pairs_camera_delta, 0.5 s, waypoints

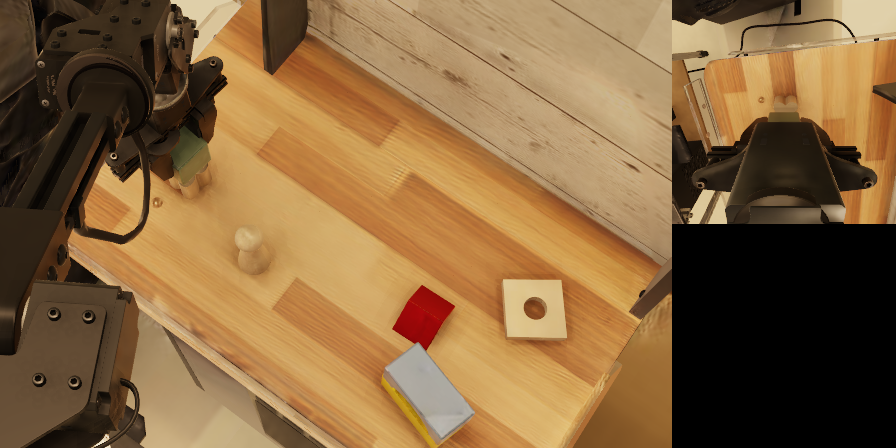R -110 -55 755, 0 33 94, 68 -69 25, 28. Camera 767, 0 -33 -94

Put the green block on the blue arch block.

position x=+125 y=+94 z=-100 rotation rx=+0.2 ry=+2.1 rz=+5.5 grip=-28
